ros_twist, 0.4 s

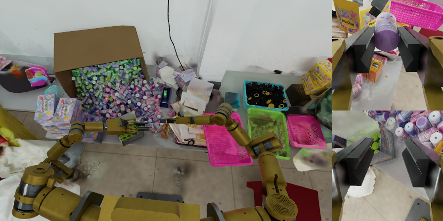R 494 -2 227, 24 70 -67, 37 -71 -61, 34. L 444 108 234, 25 -91 -32, -94 -31 15, 25. Camera -6 -38 1243, 49 3 -87, 9 -100 2

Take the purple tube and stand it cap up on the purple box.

right_twist: {linear: {x: 0.057, y: 0.129, z: -0.195}, angular: {x: -0.94, y: -0.73, z: 0.72}}
right_gripper: {position: 0.034}
left_twist: {linear: {x: -0.057, y: 0.153, z: 0.003}, angular: {x: 1.15, y: 0.14, z: -0.51}}
left_gripper: {position: 0.000}
